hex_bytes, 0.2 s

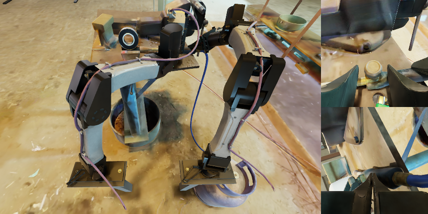R 153 354 626, -58 49 65, 35 87 -34, 0. L 64 327 609, 13 0 99, 99 0 -13, 44. Camera 1352, 1 81 58, 100 -1 0

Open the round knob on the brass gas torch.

8008008007F77FB808FFF80080080080C7FB8037D8
